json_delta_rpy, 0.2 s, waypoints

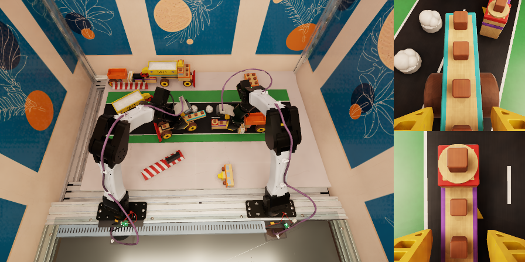R 400 -158 44, 0 45 -89, 100 0 -1, 46. L 404 50 72, 23 -66 -71, -95 -33 0, 46. Camera -166 -1 943, 50 -1 -87, -1 -100 0

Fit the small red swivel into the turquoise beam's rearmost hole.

{"right": {"grip": 0.00}, "left": {"position": {"x": -0.1, "y": 0.0, "z": 0.0}, "grip": 0.01}}
